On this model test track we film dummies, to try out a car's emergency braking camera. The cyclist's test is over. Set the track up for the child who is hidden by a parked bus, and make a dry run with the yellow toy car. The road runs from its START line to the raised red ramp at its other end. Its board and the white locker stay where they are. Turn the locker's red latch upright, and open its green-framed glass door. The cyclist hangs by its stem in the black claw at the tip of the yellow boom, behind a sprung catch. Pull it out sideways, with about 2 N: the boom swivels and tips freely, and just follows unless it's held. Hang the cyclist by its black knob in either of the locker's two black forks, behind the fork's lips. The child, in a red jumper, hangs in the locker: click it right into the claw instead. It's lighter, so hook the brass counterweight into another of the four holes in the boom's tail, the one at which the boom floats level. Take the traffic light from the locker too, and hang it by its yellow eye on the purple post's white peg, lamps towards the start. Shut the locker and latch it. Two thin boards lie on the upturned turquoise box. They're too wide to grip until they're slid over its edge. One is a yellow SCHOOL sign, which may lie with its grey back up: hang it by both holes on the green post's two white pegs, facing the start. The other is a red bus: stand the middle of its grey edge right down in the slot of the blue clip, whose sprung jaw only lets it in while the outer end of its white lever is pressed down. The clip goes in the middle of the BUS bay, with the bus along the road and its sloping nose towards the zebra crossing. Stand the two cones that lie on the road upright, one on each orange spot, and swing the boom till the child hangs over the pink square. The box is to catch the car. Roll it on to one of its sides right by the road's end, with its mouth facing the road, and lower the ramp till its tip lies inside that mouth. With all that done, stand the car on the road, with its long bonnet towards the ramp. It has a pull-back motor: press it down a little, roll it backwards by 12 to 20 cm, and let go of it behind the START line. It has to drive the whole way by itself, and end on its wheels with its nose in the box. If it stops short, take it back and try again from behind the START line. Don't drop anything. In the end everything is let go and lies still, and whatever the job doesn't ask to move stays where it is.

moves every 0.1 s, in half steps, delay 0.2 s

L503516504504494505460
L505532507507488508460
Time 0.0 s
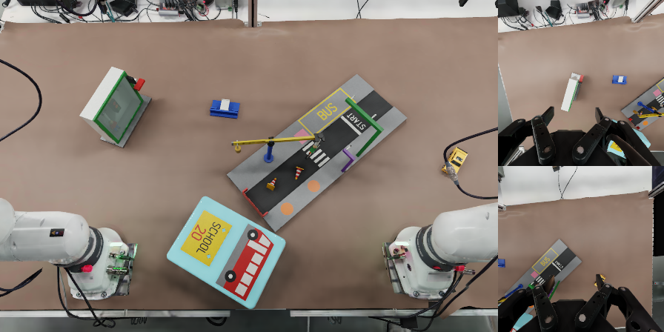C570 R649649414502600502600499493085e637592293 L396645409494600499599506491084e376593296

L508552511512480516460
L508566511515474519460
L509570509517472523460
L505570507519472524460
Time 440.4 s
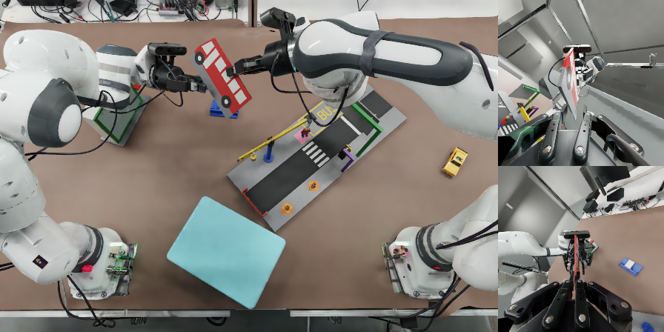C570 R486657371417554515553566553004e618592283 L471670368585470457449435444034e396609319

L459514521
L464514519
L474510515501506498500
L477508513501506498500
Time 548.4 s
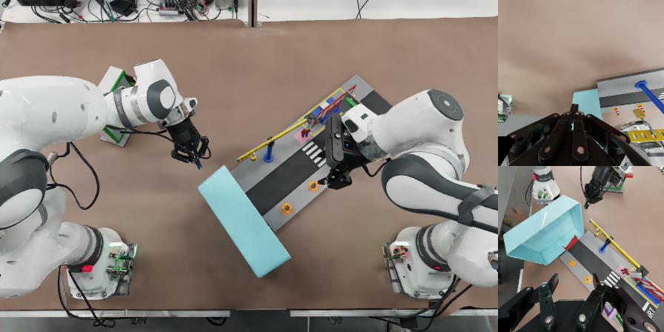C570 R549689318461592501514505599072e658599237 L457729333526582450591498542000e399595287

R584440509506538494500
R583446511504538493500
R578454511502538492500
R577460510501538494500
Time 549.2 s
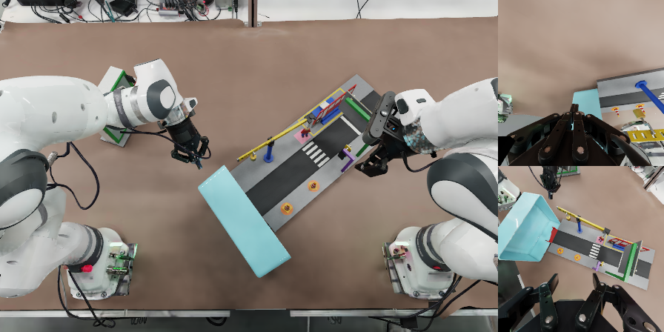C570 R574678322476596513551502586072e657615214 L457729333526582450591498542000e399595287

R564478508499532497500
R560478507498530499500
R552478505498526499500
R533478502501516503500
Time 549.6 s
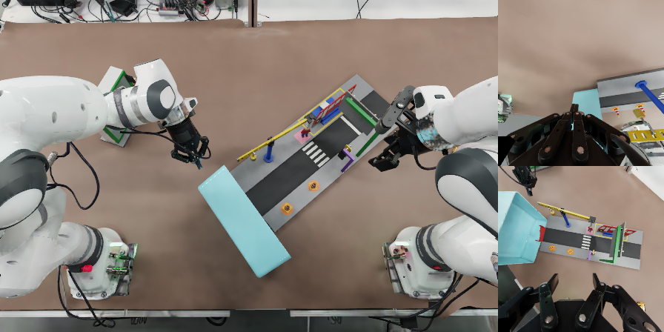C570 R584678324484598514566500575072e653618209 L457729333526582450591498542000e399595287

R525478500501512503500
R519478499501510503500e486522479
R519478499500510504500e485522481
R518478501503508504500
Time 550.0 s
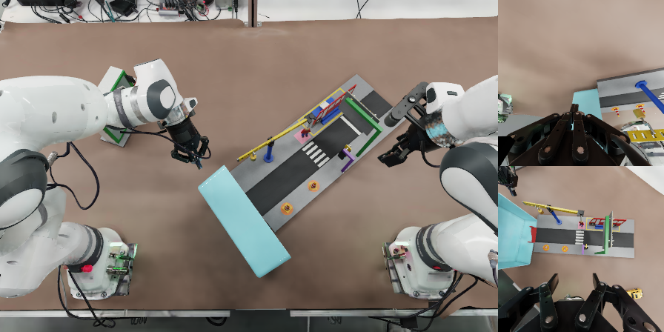C570 R590678325487598513573500568072e649620207 L457729333526582450591498542000e399595287

R516478500503508504500
R514478499503506504500
R514478496503506504500
R509478496504504505500
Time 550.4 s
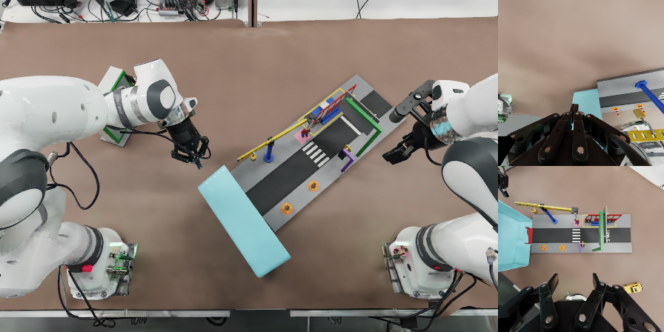C570 R593678326489599512577500564072e647620206 L457729333526582450591498542000e399595287

R502478496503502506500
R498478495503500506500
R496478495503498506500
R496478495503498506500
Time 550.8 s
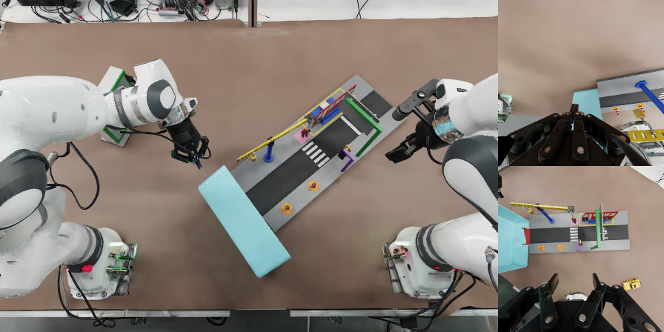C570 R595678326490599512579500561072e646620206 L457729333526582450591498542000e399595287

R496478495505496507500
R496480495504496505500
R496486495504496505500
R496494495
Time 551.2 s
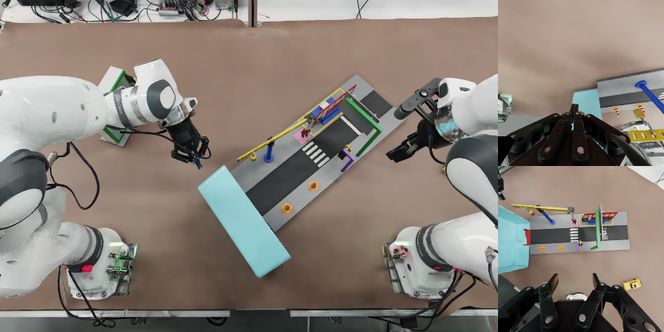C570 R595676326489598513579501561072e646621205 L457729333526582450591498542000e399595287

R495500497
R495504497
R496508500
R496508500
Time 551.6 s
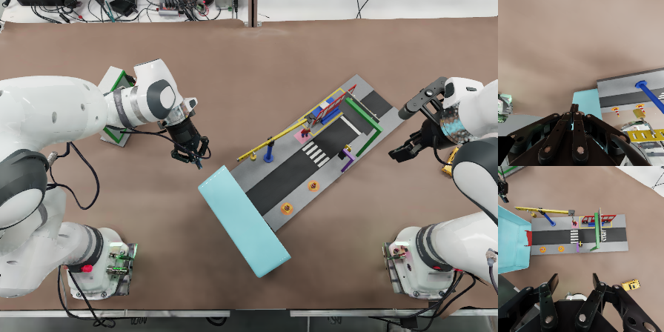C570 R595674326488598515579500562072e646623204 L457729333526582450591498542000e399595287

R496508500
R494508499
R496506500
R495504502
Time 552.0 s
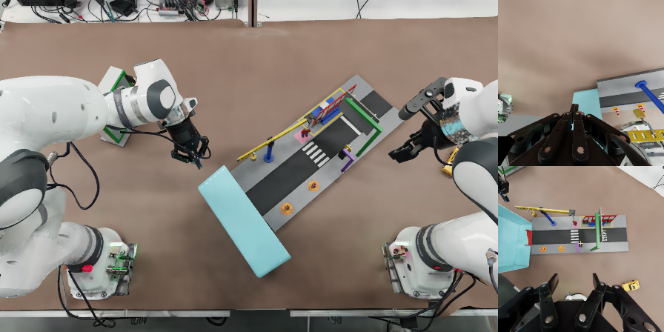C570 R595675325488598515578500562072e647623204 L457729333526582450591498542000e399595287

R496502503
R496500503
R496500503
R521500507496512498500
R546500511493524496500
R565500515490534493500
R580500516490538490500
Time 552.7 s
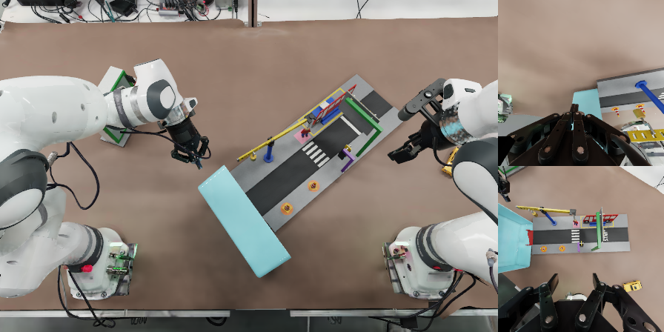C570 R595675325487598514579502561072e646623204 L457729333526582450591498542000e399595287

R588500518489540487500
R592500518487542486500
R595504518484544487500
R596508516483544489500
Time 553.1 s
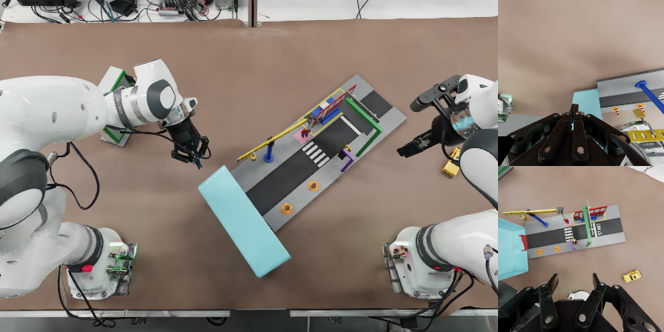C570 R605676327490599512588503547072e641623204 L457729333526582450591498542000e399595287

R596514516482544490500
R593520517482544490500
R593530514482544490500
R593540514481544492500
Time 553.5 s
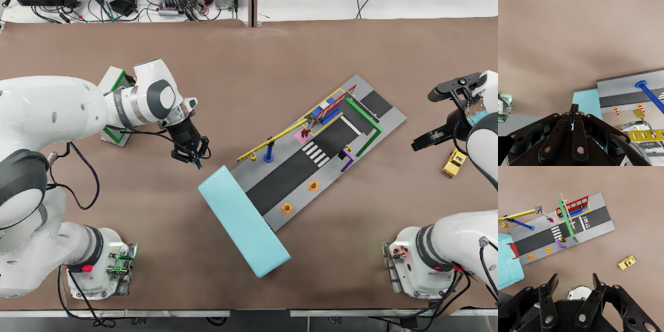C570 R616679330494599508596504529072e633620205 L457729333526582450591498542000e399595287

R593552514481542492500
R591562517483542493500
R576554514485534494500
R575556513485534494500
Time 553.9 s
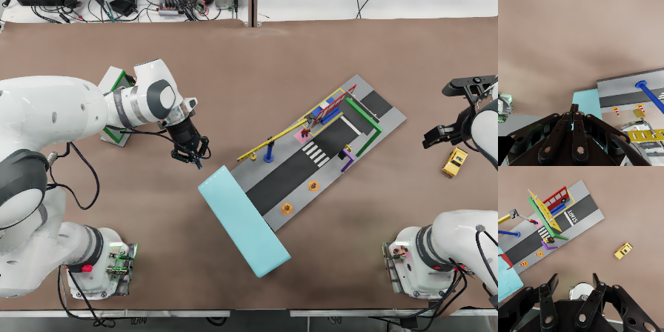C570 R627686331495600502599505510072e627615210 L457729333526582450591498542000e399595287

R577558513487534495500
R569550510487530495500
R572556510487530495500
R577560510486532497500
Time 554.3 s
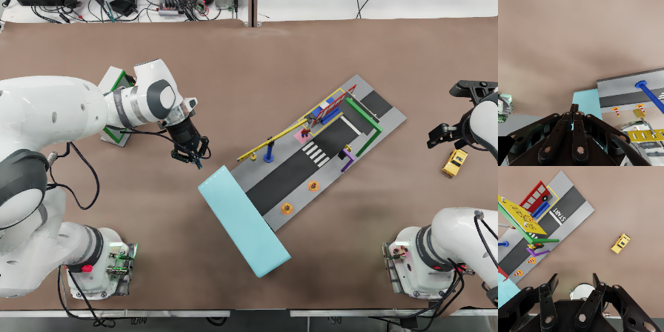C570 R635694333493600498600506495072e623609217 L457729333526583450591498542000e399595287

R564544508487526495500
R567550507487528495500
R570554509485530494500
R578564511484534496500
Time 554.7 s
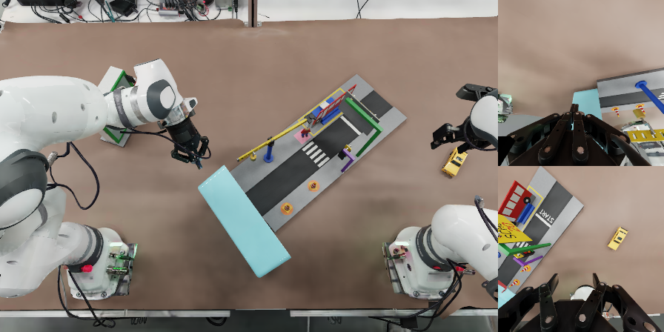C570 R642702334491599494598508483072e621603226 L457729333526583450591497542000e399595287

R584570509483534498500
R586576510480534498500
R587576511480536498500
R586576513480536498500
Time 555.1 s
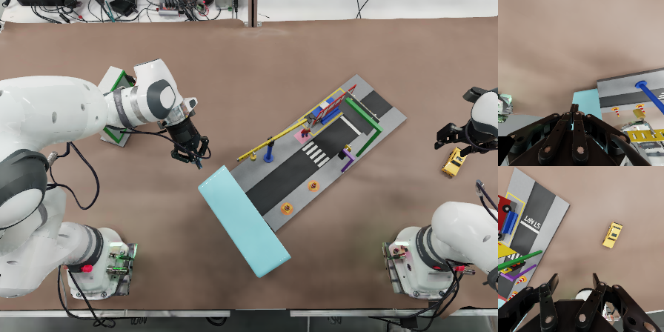C570 R651712336489599492594507467072e622597238 L457729333526583450591497542000e399595287

R587572516480534498500
R570552513483526498500
R569552515483526498500
R571554516483526498500
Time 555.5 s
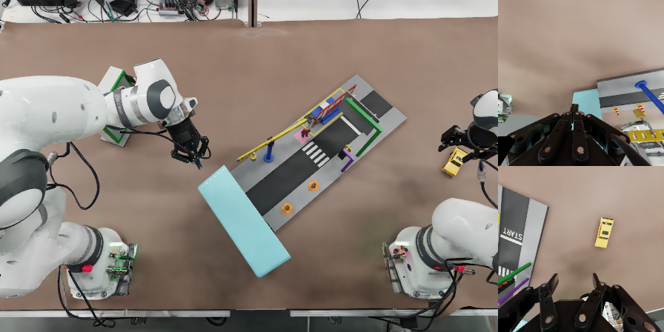C570 R660723337486598488587507452072e627591254 L457729333526583450591497542000e399595287

R564546512485522499500
R565548510485522499500
R562548511485522499500
R561544510488520498500
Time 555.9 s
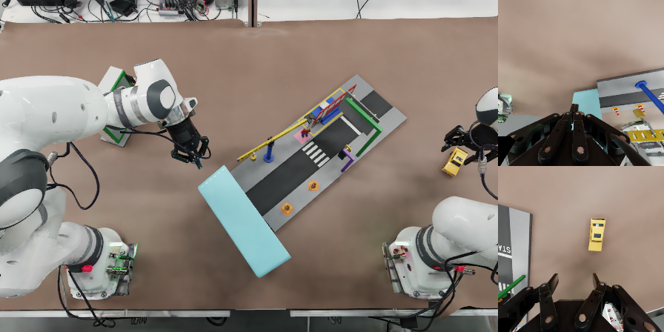C570 R667730339483598486581505442072e633589267 L457729333526583450591497542000e399595287

R554540509488516498500
R545528506489512499500
R538524505490510497500
R534520505490510497500
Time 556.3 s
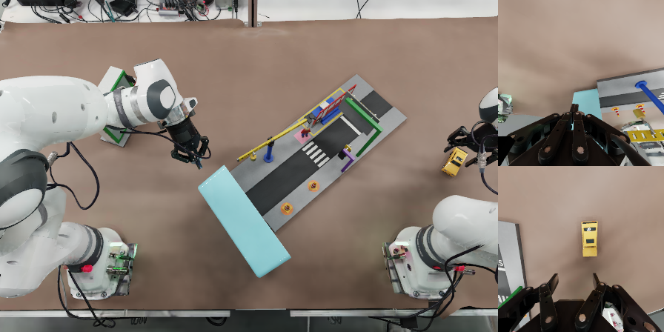C570 R672735340481597484576504435072e638589276 L457729333526583450591497542000e399595287

R532518504490508497500
R532518504492508498500
R535518503493508496500
R535520503493508496500
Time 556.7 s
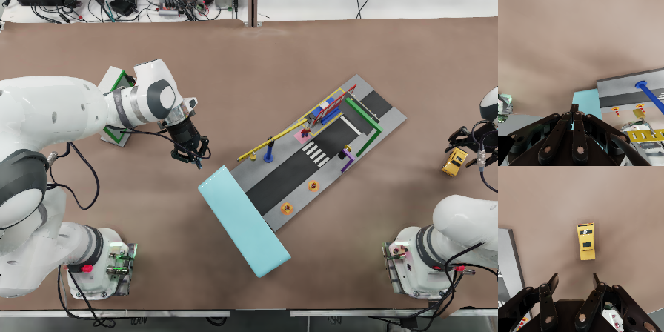C570 R674738340480596483573503432072e641589281 L457729333526583450591497542000e399595287

R530518503492508498500
R527514501492506498500
R522510501494504499500
R520506502495502497500
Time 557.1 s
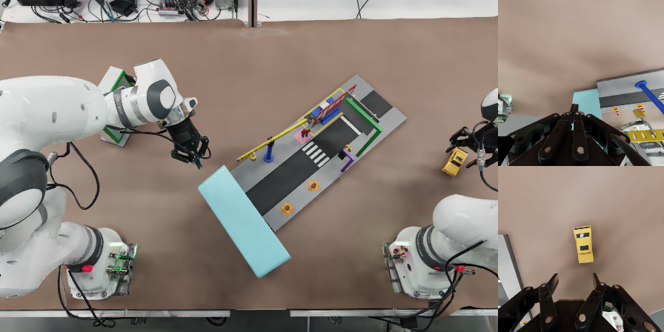C570 R676740341479596482571502430072e643590283 L457729333526583450591497542000e399595287

R518504501495502497500
R516502500
R514502499
R510504499
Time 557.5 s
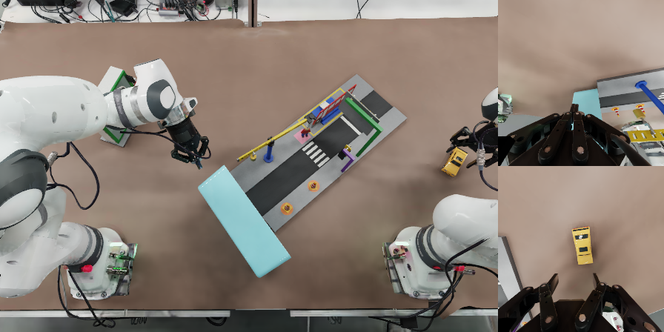C570 R677740341480596482570501429072e644590285 L457729333526583450591497542000e399595287

hold
hold
R496498500
R496496498
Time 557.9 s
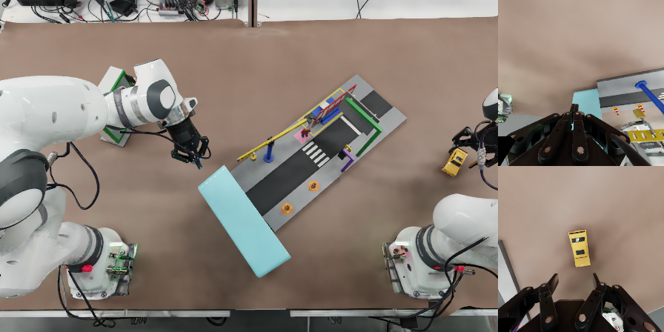C570 R679741341480596481570500429072e645591286 L457729333526583450591497542000e399595287

R498496499
R499496497
R499496497
R498496499
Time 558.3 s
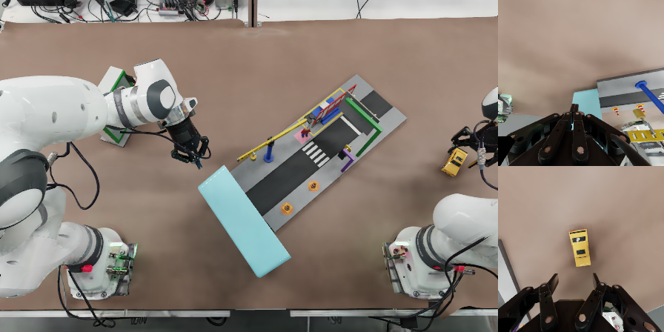C570 R679741341480596480570500429072e645591287 L457729333526583450591498542000e399595287

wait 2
R521506511500492500500
R541518525500484500500
R555538532502480501500
R559556534501478503500
R553564529501482503500
R538570518499486502500
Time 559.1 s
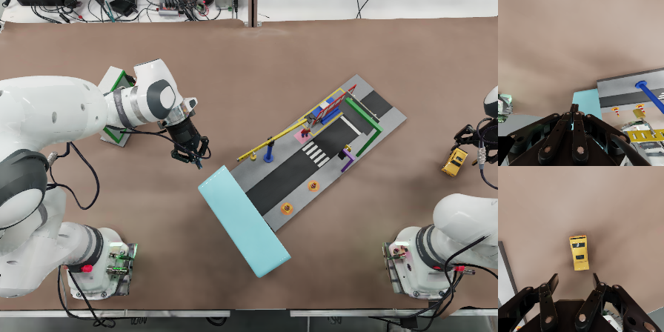C570 R684742344483596479575499434072e647592290 L457729333526583450591498542000e399595287

R523566508499490502500
R511556501502494501500
R507544499
R505536498
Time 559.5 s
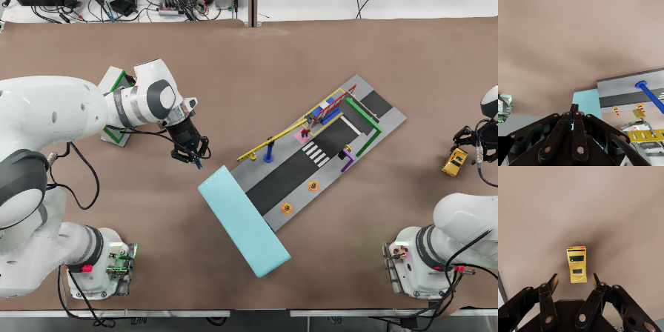C570 R687750346483596477578499437072e652595297 L457729333526583450591498542000e399595287

R504532497
R504530497
R502532496
R501534494
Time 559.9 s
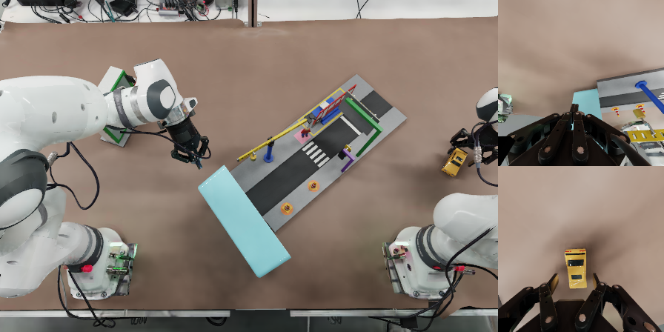C570 R687753345483596478578499437072e654597300 L457729333526583450591498542000e399595287

R501532494
R500526496
R500520496
R500516496
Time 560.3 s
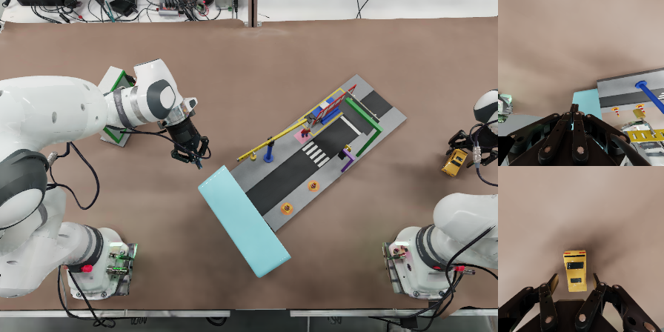C570 R687755345483596477578499437072e655598301 L457729333526583450591498542000e399595287

R501514498
R501514498
R500514496
R497510496
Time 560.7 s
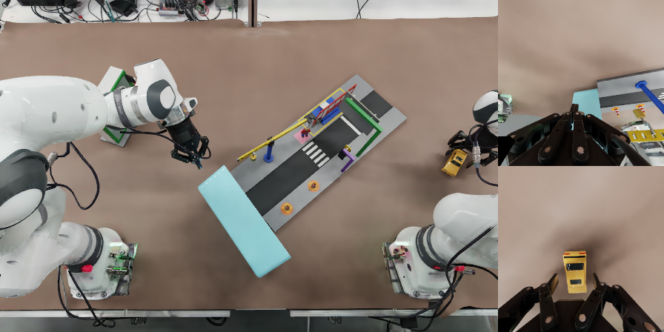C570 R688756345484596478579499438072e656598302 L457729333526583450591498542000e399595287

R496506498
R496502500
R496498503
R496496503
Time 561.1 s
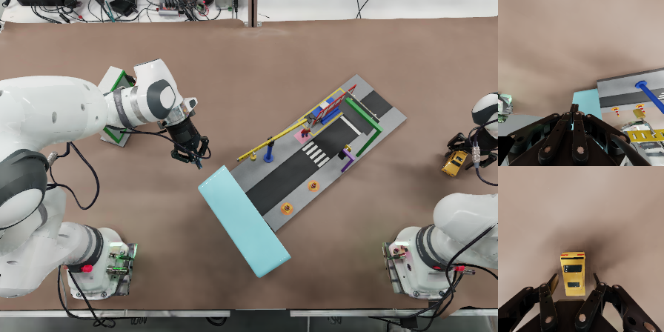C570 R688758344483596479579500438072e656599303 L457729333526583450591498542000e399595287

R496496503
R497496501
hold
hold
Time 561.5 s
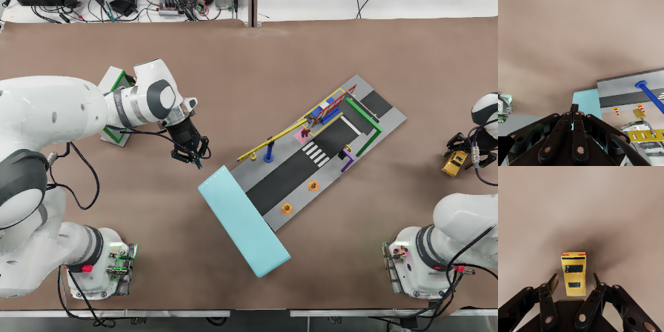C570 R687758345483596479579500438072e656599303 L457729333526583450591498542000e399595287

hold
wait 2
R500496500500500500460
R500496500500500500460
R500496500500500500460
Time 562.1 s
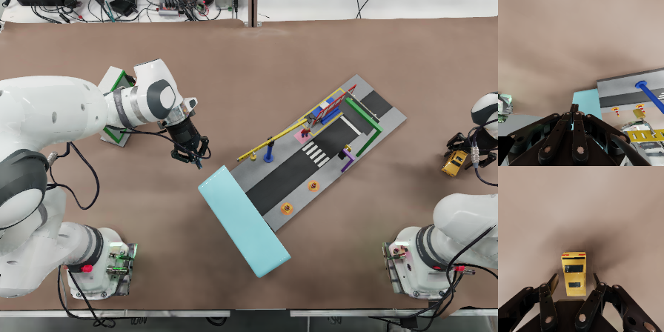C570 R687758345483596479579500438072e656599303 L457729333526583450591498542000e399595287

R500496500500500500460
R500496500500500500460
R500496500500500500460
R500498500500500500460
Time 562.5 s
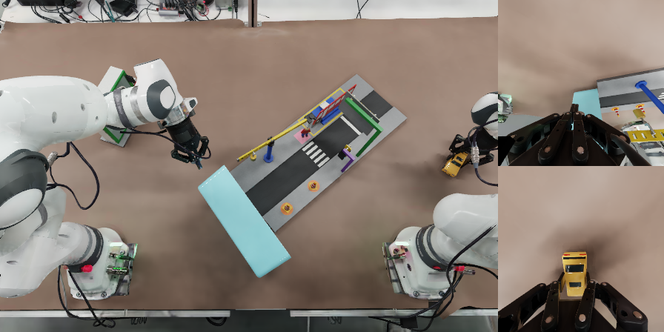C570 R687758345483596479579500438043e656599303 L457729333526583450591498542000e399595287

hold
hold
hold
hold
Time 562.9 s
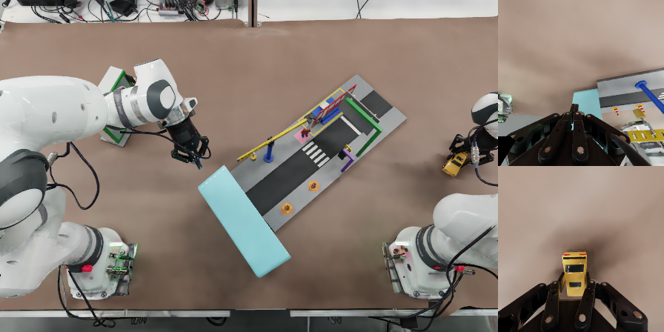C570 R687757345483596479579500438043e656598303 L457729333526583450591498542000e399595287

hold
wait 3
R498474499
R498448499
R494426503
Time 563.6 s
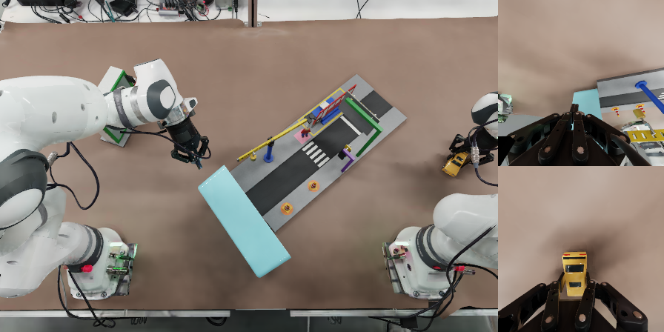C570 R687757345483596479579500438043e655598302 L457729333526583450591498542000e399595287

R489412508
R467430519499502497490
R445456529499504497490
R424480539499506497490
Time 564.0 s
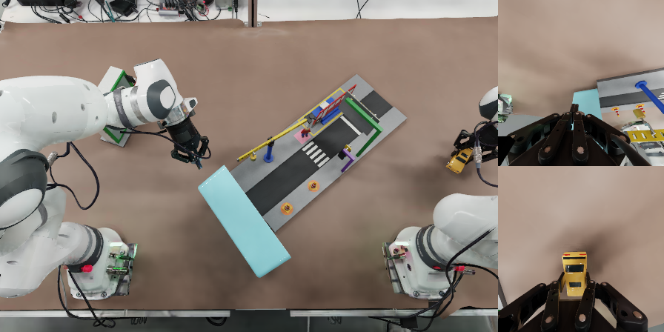C570 R686747346482596479579501438043e651595297 L457729333526583450591498542000e399595287

R413496546498508499490
R432504538498508499490
R436502538498508499490
R435500540498508499490
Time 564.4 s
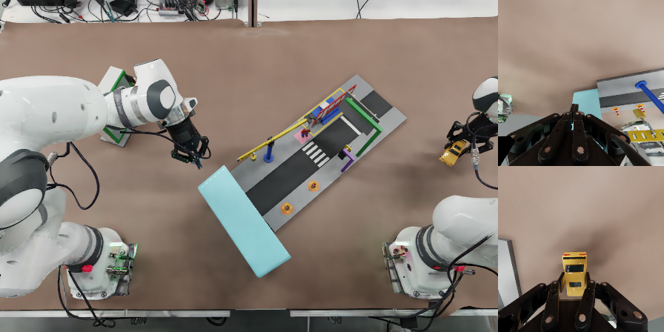C570 R674743351482596479578500437043e647593294 L457729333526583450591498542000e399595287

R427500547500510500490
R418498554500510500490
R417496560501510498490
R418494562501510498490
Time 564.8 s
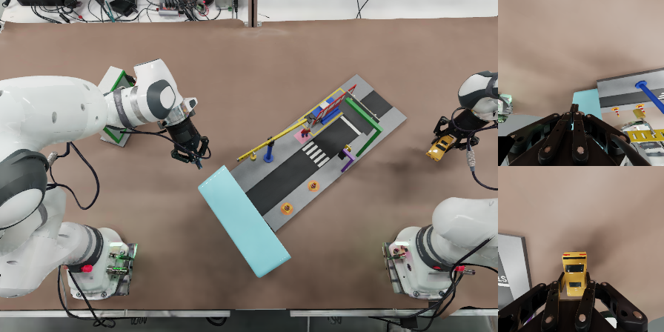C570 R664744356481596479576500435043e644593295 L457729333526583450591498542000e399595287

R421494566501510498490
R421496566501510498490
R422498567500510500490
R421500566500510500490
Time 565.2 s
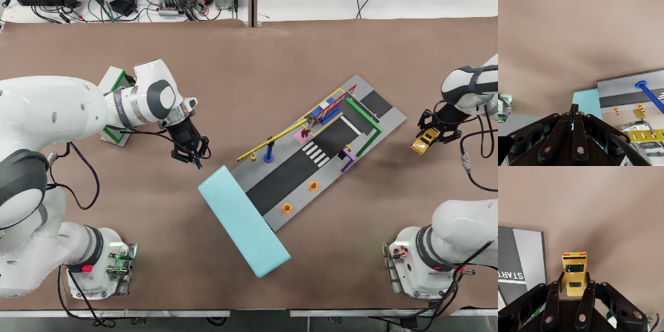C570 R651742362481596479573500432043e641593296 L457729333526583450591498542000e399595287

R420504568500510500490
R417508569499510502490
R414510570499510502490
R413514571498510504490
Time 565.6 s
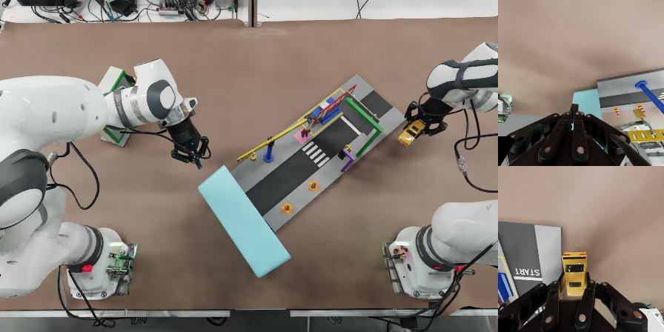C570 R640740369482596481571500430043e639593297 L457729333526583450591498542000e399595287

R411514572496510503490
R410516574496510503490
R433518561496508503490
R430516562496508503490
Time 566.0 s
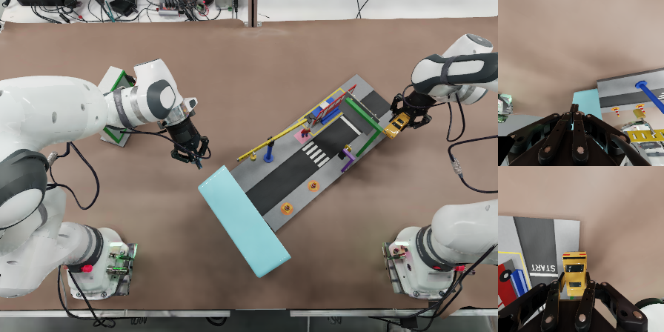C570 R627739376481597482569500427043e637594300 L457729333526583450591498542000e399595287

R425516562496510503490
R439514553496508503490
R431514556496508503490
R425514559496510503490
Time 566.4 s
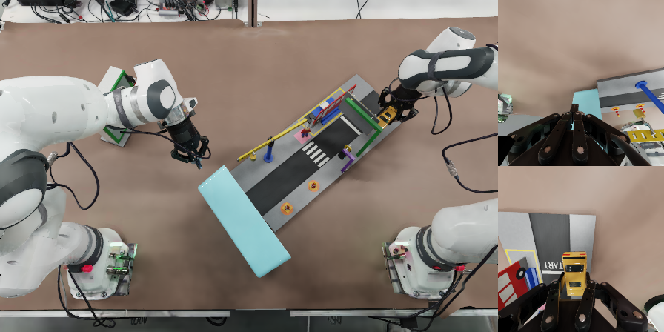C570 R617739382481597483567500426043e635596304 L457729333526583450591498542000e399595287

R437516552496508503490
R433522548496508503490
R434526542495508504490
R436540525496506503490
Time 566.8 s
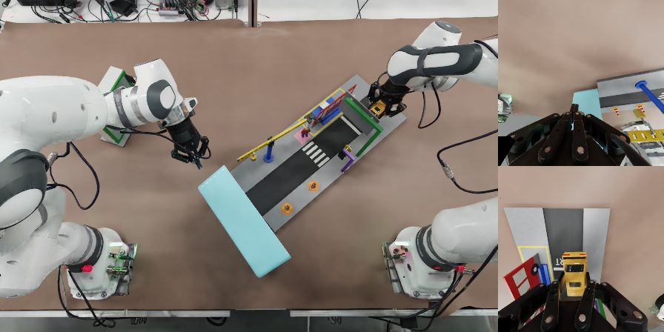C570 R610738386481597484565500424043e634597307 L457729333526583450591498542000e399595287

R440552510496506503490
R454548509498506504490
R460550506498506504490
R465548501
